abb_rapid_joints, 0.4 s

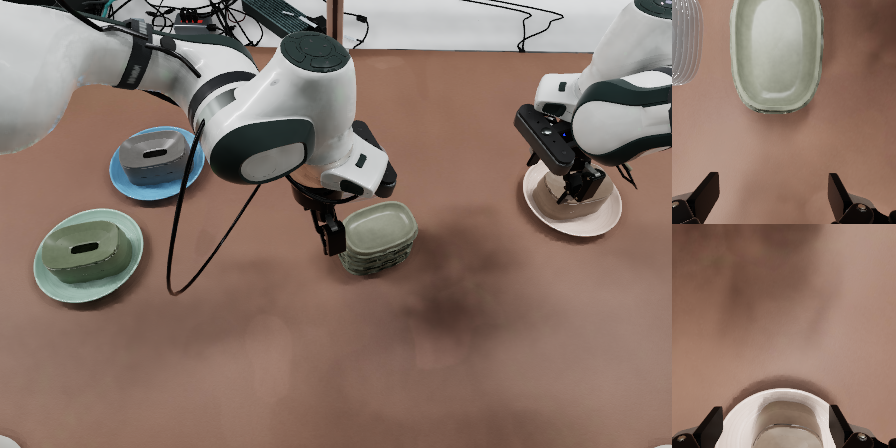R joints -10 8 26 -134 -5 141 -93, 492 -384 129, 0 0 -100, 92 39 0, 88. L joints -31 25 -25 -108 13 128 5, 375 24 150, -1 0 -100, -92 -39 1, 88. Camera 0 0 802, 51 0 -86, 1 -100 1
T_ROB_R: MoveAbsJ [-9.8,8.1,25.7,-134.0,-5.0,140.8,-93.1], vmax, fine, tool0;
T_ROB_R: g_MoveTo 88.1;
T_ROB_L: MoveAbsJ [-31.3,24.8,-25.3,-107.7,12.8,128.4,4.5], vmax, fine, tool0;
T_ROB_L: g_MoveTo 88.4;

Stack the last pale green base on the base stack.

T_ROB_R: g_MoveTo 88.4;
T_ROB_L: MoveAbsJ [-31.4,25.4,-25.2,-106.9,12.9,128.2,4.5], vmax, fine, tool0;
